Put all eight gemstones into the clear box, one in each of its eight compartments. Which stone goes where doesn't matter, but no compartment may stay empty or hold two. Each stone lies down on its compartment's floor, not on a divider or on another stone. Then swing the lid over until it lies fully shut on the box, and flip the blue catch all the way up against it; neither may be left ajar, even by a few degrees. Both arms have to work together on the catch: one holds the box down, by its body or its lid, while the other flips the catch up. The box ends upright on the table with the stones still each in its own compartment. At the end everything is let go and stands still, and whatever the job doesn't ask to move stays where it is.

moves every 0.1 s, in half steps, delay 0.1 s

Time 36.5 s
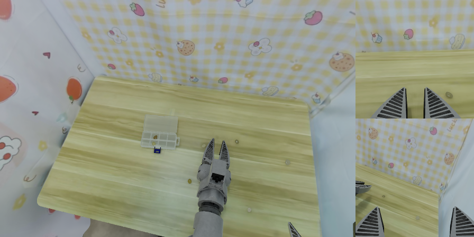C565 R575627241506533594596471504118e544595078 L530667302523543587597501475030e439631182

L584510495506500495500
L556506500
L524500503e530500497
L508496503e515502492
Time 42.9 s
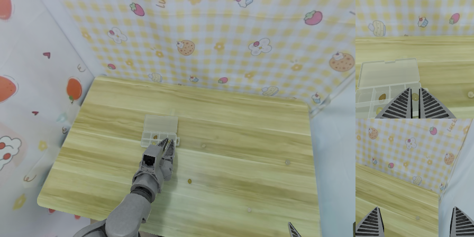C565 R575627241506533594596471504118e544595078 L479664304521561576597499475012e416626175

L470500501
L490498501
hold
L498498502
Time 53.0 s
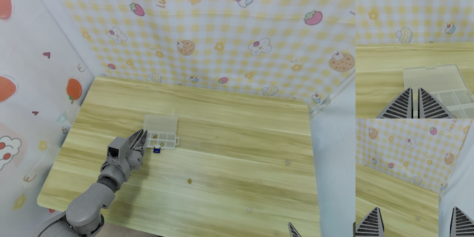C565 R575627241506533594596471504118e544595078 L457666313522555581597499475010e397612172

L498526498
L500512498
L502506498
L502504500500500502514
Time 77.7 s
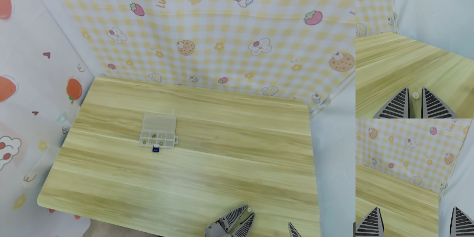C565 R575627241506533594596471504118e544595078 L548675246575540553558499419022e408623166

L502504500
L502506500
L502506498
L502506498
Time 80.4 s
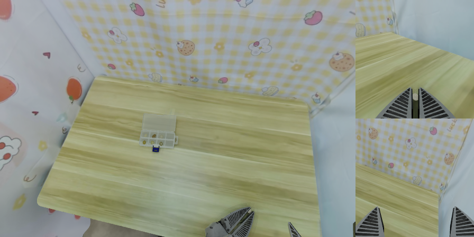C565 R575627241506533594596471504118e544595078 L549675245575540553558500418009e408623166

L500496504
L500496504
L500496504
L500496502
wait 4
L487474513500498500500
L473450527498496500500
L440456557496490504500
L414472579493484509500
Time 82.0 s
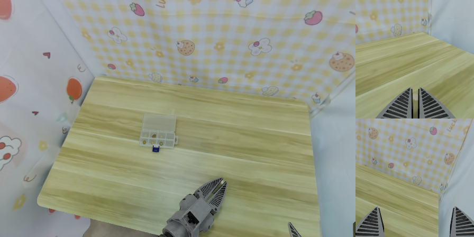C565 R575627241506533594596471504118e544595078 L525664270563548561570497429009e402618170

L401504595493482509500
L402502597491482509500
L400500601491482509500
L400498603493482509500
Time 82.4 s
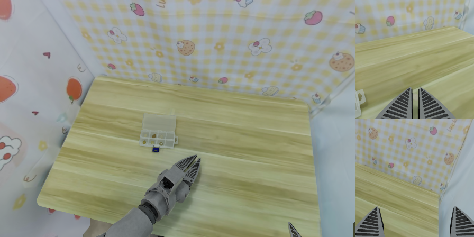C565 R575627241506533594596471504118e544595078 L504665289552556565579498439009e401615176

L406498598493484509500
L411498592493484507500
L435496569496490504500
L458496545
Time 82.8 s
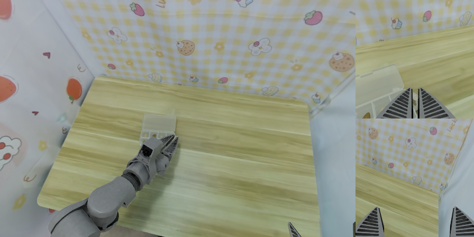C565 R575627241506533594596471504118e544595078 L485665308541561567586499449009e402612185

L478498522
L491498511
hold
hold
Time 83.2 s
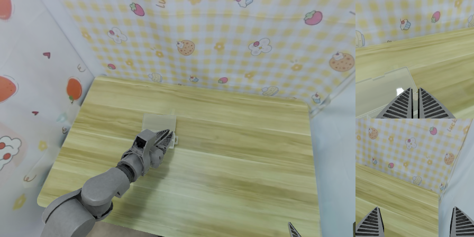C565 R575627241506533594596471504118e544595078 L482665312540562567586499449009e401610187

hold
L500518500
L500536496
L499538494
L498530496
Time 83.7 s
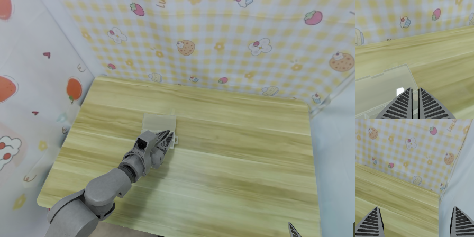C565 R575627241506533594596471504118e544595078 L482668312540562568586500449009e401610187

L500516498
L500508498
L500504498498500500514
L500504498
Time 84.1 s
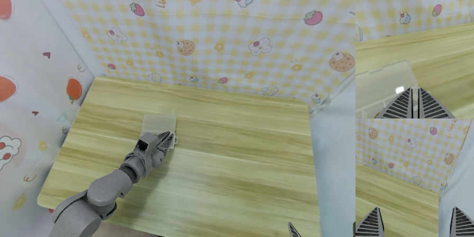C565 R575627241506533594596471504118e544595078 L481671312540562568586500449012e401611186

L502504498500500500496
L502504498500500500495
L502486498
L500466500
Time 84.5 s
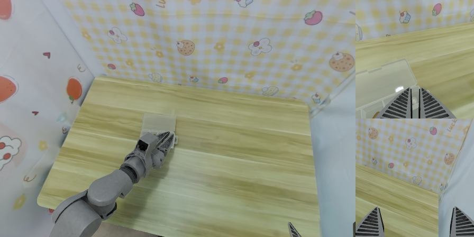C565 R575627241506533594596471504118e544595078 L482671312540562567586500449013e401611186

L530464475502504498500
L559476446502510498500
L584494419501522494515
L595502408503532492515
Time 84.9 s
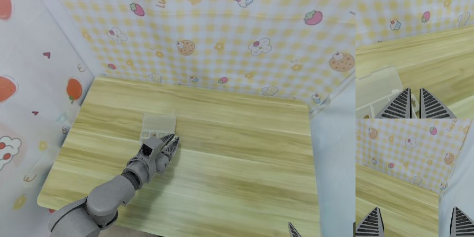C565 R575627241506533594596471504118e544595078 L490665305545560566583499444018e401611184

L595508408505536493509
L591512410505536493500
L591512410505534491500
L591512412507534491500
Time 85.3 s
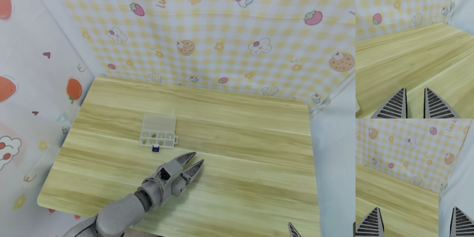C565 R575627241506533594596471504118e544595078 L510667286564556554566496425030e397609181

L593510410507534491500
L591508414505534491500
L594506416505534491500
L592500420507534491500
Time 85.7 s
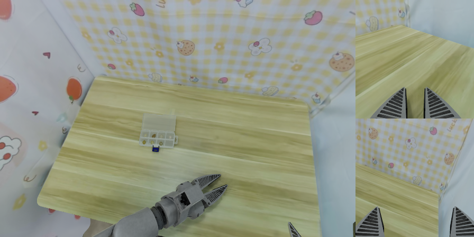C565 R575627241506533594596471504118e544595078 L530670266578550537545495411030e398610182

L596496419507534491500
L596494419507534491500
L598490419507534489500
L598490421507534489500
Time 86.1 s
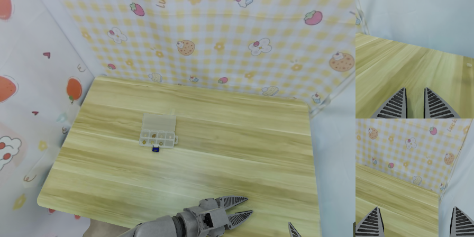C565 R575627241506533594596471504118e544595078 L549671247588544517521497402030e404613187

L598490421505524493500
L600488421506512495500
L596490419
L592492422
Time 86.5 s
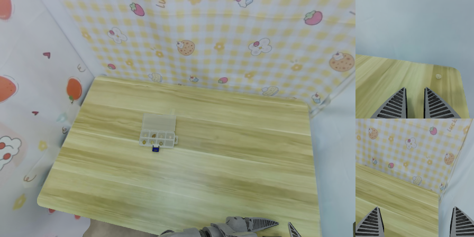C565 R575627241506533594596471504118e544595078 L569671230591540506506500400030e414619190

L568494441
L546494461
L520498484
L505498493
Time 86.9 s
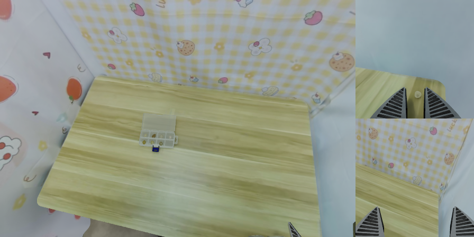C565 R575627241506533594596471504118e544595078 L582670219592539505506500400030e422624188

hold
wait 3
L512512501500500500495
L526524501500500500495
L526518501500500500495
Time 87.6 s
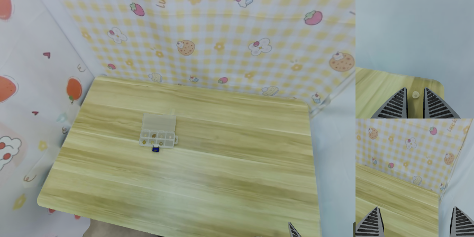C565 R575627241506533594596471504118e544595078 L583672218591540505506500400026e424625188

L516510502
L508506503
L504504502
L502504500
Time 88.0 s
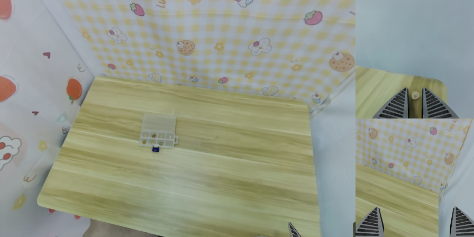C565 R575627241506533594596471504118e544595078 L586675219591540506506500400023e427626189

L502506500
L502506500
L500508500
L498508498
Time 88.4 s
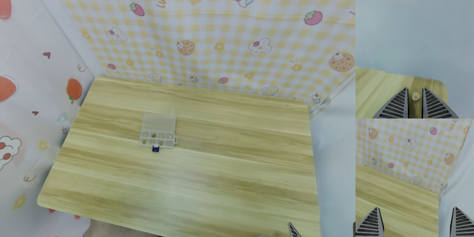C565 R575627241506533594596471504118e544595078 L586675219592539506506500400023e427626189

L498508498
L498506498
L498506498
L498508498
L498508498
L498506498
L498506498
L498508498500500500495
L498508498500500500495
L498506500500500500495
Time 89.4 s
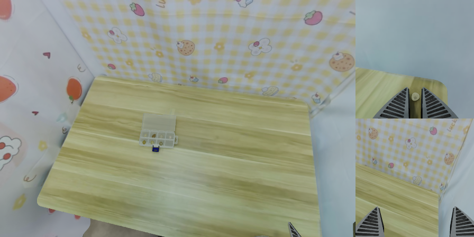C565 R575627241506533594596471504118e544595078 L586675219592539506506500400019e427626189

L498506502500500502495
L498506502500500502495
L496506502500500502495
L496506504500500502495
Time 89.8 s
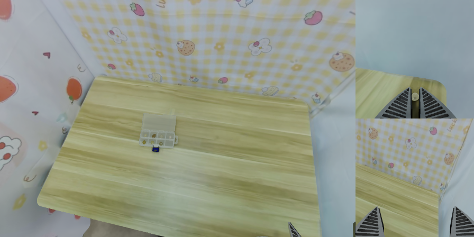C565 R575627241506533594596471504118e544595078 L586675218592539505506500400012e427626188

L496506504500500502495
L496506504500498502495
L496506502500498502495
L498498502500500502509
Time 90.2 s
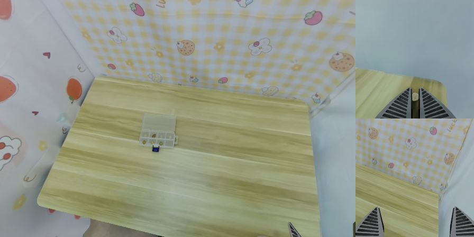C565 R575627241506533594596471504118e544595078 L586675218592539505506500400011e427626189

L498490502
L498492502
L500494502
L500496500
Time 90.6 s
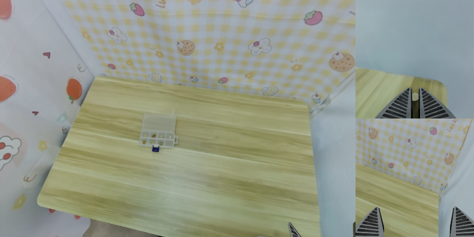C565 R575627241506533594596471504118e544595078 L586675219591540506506500400011e427626189

L500496500
L500496500
L500496500
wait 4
L498488502
L496478504
L465482528498496500500
L435488551498490500500
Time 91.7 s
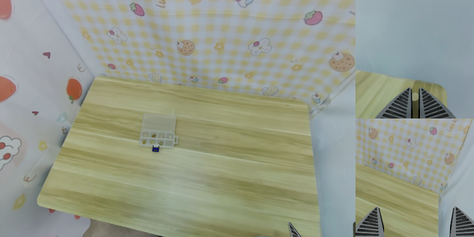C565 R575627241506533594596471504118e544595078 L584671220592539506506500400011e425625189

L411498568498482504500
L401502571497474506500
L395506573497472506500
L397508569495472507500
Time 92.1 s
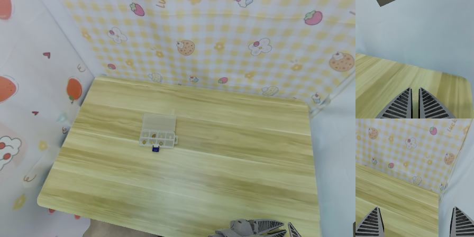C565 R575627241506533594596471504118e544595078 L567668236589541519521499402011e414621185

L397508571495472507500
L397506569497472506500
L397506569497472506500
L397506569495472507500
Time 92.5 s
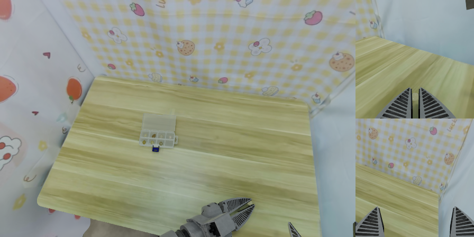C565 R575627241506533594596471504118e544595078 L546667253582544536541498409011e404616179

L397504571495470507500
L399502571495470507500
L401502571494472505500
L399502573496472504500
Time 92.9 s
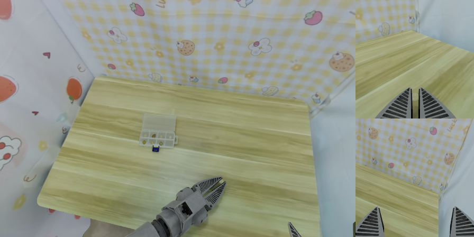C565 R575627241506533594596471504118e544595078 L524665270571548551560498420011e398613174

L397504575497472506500
L399506575495472507500
L400504577494470505500
L400502579496470504500
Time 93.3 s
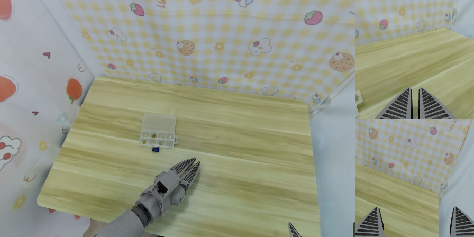C565 R575627241506533594596471504118e544595078 L503664286557552563575498434011e396611172

L403502577496472504500
L407502574496474504500
L433502555498486502500
L457502535
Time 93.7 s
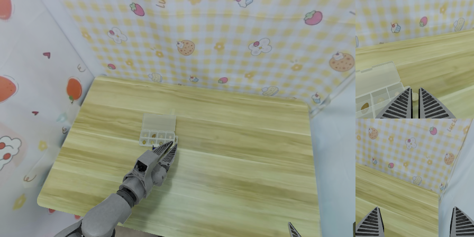C565 R575627241506533594596471504118e544595078 L484664301544555572586499448011e397612173

L478502518
L493500507
hold
hold
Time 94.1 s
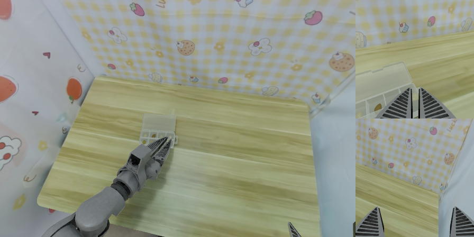C565 R575627241506533594596471504118e544595078 L480665304543555572586499449011e397611174

hold
R500500500500500500460 L500518500
R500500500500500500460 L500534498
R500500500500500500460 L498536496
R500500500500500500460 L498526498
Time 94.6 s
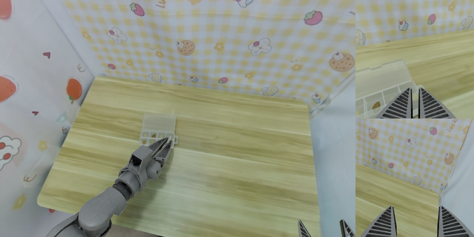C565 R575627241506533594596471504070e544595078 L480668304543554572586499449011e397611174

R500500500500500500460 L500516498
R500500500500500500479 L500510498
R500500500500500500494 L500506498500500500514
L500506498
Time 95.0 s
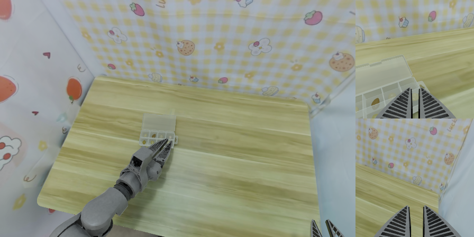C565 R575627241506533594596471504022e544595078 L480670305543554572586499449014e397612174

Re486500503 L502504498498500502496
Re484500504 L502504498498500502495
L500484500
L500466500
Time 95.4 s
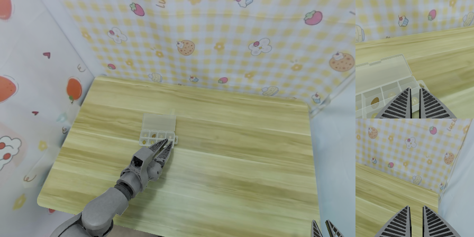C565 R576627241506533594596471504021e543595078 L480670304543555572586499449015e397612174

L484472502510488497500
L472490501517478494500
L467506493525468491540
L461502494531460489540
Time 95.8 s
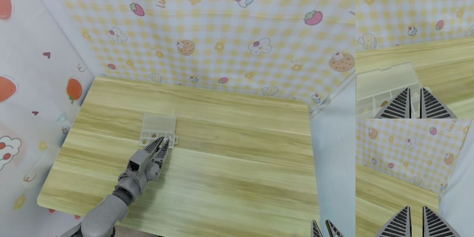C565 R575627241506533594596471504021e543595079 L476665306535547581591502459026e399615167

L467508487529460487540
L463508490527460487529
L473506495519474490518
L484504498509486493506
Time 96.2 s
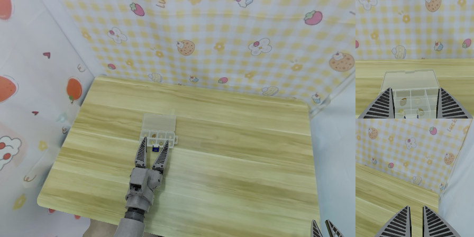C565 R575627241506533594596471504021e543595079 L469665305514526595599501485078e409623155

L488502501504492498500
hold
hold
hold
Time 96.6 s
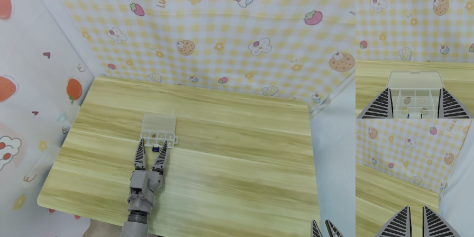C565 R575627241506533594596471504021e543596079 L467666305510523597599500490081e412625153

hold
R496504502e500504502
R489518511500498504500e501516510
R478536522499494506500e502534522
R464552536499492510500e506550536
R451568549497490514500e507564548
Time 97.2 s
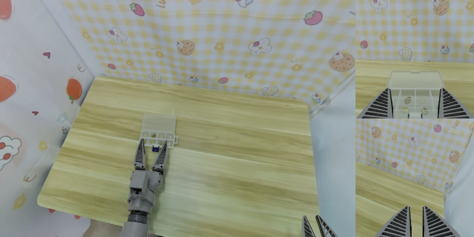C565 R572632244503533594596474506021e543600082 L467666305510523597599500490081e412625153

R434578563498486516500e509574563
R420578579498482516500e510580577
R405578592498478516500e512584593
R394572604498476516500e513582607
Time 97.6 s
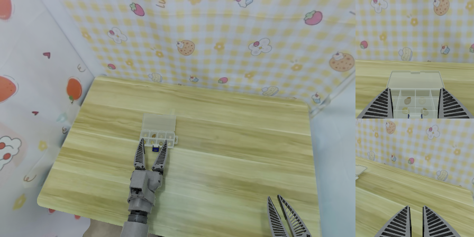C565 R557649257488535593597485518021e544614095 L467666305510523597599500490081e412625153

R385564611498474516500e515576621
R379554615497470514500e518568633
R378544617497468510500e519558643
R380530617497468508500e520544651
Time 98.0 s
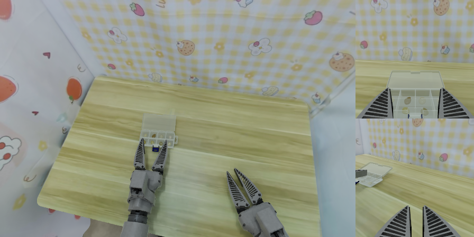C565 R532663278466535587593496538021e547628119 L467666305510523597599500490081e412625153

R387520614496468504500e518530655
R399510609496470500500e520516655
R414500604494472499500e520500653
R432494596494474497500e520486649
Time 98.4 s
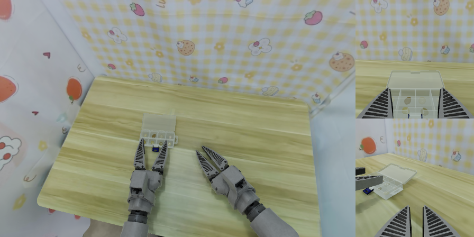C565 R508669299446538575581501558021e550634149 L467666305510523597599500490081e412625153

R447486590495476494500e519476639
R462482582495480492500e517466627
R477478573495484490500e516460613
R491478563495488490500e514458597
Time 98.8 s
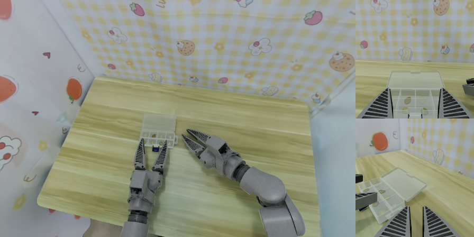C565 R496668315436543563570500571021e553629174 L467666305510523597599500490081e412625153

R500478554495490492500e511460583
R505480544495492494500e509464565
R505482532496496496500e507472548
R506488519e505484528
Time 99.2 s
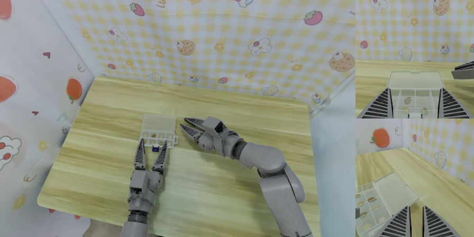C565 R495665324434549557565499576021e555622189 L467666305510523597599500490081e412625153

R505496508e503494512
hold
hold
hold
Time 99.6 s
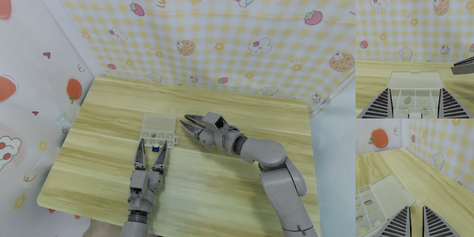C565 R495663326434549557565499576021e555620192 L467666305510523597599500490081e412625154

hold
R492516505500500500479 L503510526
R485532510500500500479 L505522552
R481528512 L505516544
R481520512 L502508522
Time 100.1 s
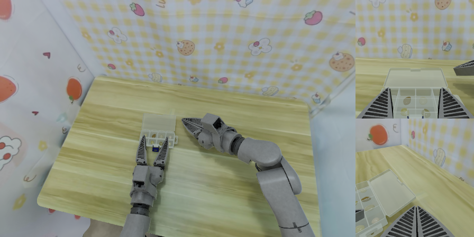C565 R494668327434550556565500576000e554620193 L467670310510524597600500490081e414626157

R485516510 L503506506
R487514509 L502508502
R487510509 L502510500
R485506512 L502514498
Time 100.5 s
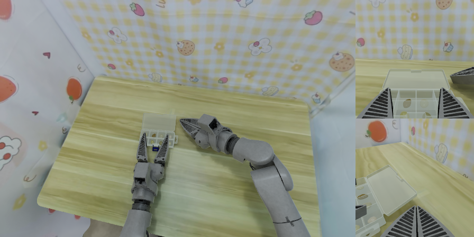C565 R492673328434550556565500576000e552618195 L467670312509522597600500490081e415627160

R481502514 L502514498
R478498516 L504516498
R476494519 L504516496
R476494519 L501516494
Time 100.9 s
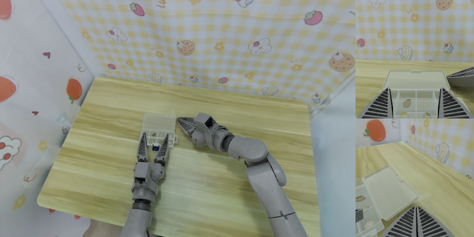C565 R489674331434550556565500576000e550615198 L467670313509521597600500490082e415627160

R483492514 L501516494
R491490507 L503516494
R494468503 L503516494
R496450498 L503516494
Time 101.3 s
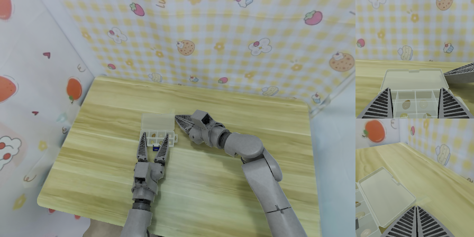C565 R487673333434550557565500576000e549613200 L467670313509521597600500490082e415627160

R498442480 L503516494
R500446466 L503516494
R498456444 L503516494
R496464426 L503516494
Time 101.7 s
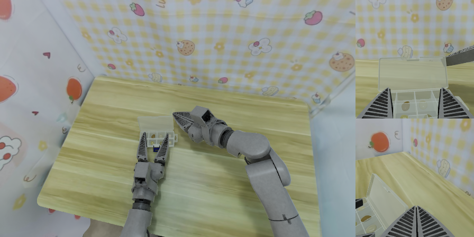C565 R486660329434549557565499576000e550617196 L467670313509521597600500491082e415627160

R497484432 L503516494
R498496446 L503516494
R499502454 L503516494
R497506456 L503516494
